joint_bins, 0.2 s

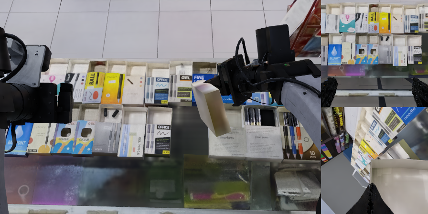R joints 10 100 77 -32 -41 77, 405 -47 185, 32 72 -62, -68 -29 -68, 1. L joints 12 76 99 -84 6 11, 271 273 327, 49 1 -87, -1 -100 -2, 94. Camera -16 19 846, 47 6 -88, 3 -100 -5

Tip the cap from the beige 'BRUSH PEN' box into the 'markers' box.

144 125 127 130 155 118 0 128 128 128 128 128 128 255
